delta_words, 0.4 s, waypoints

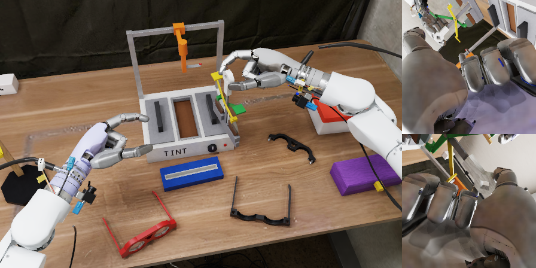R 62 585 601, -87 32 -37, 39 -1 -92, 33, tips -63 -140 230, -62 -185 232, -30 -142 132, -9 -144 128, 10 -152 121. L -118 633 475, 97 20 15, -18 16 97, 72, tips -64 133 217, -66 220 218, -25 158 120, -4 160 116, 15 165 107. Camera 885, 0 79 61, 100 0 0

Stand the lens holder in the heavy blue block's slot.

R left 10 down 10 near 101 ccw 17 close 33t500500500i500500500 L right 55 up 49 near 55 tipaway 9 cw 19 tipleft 21 close 22t504509500i505489501
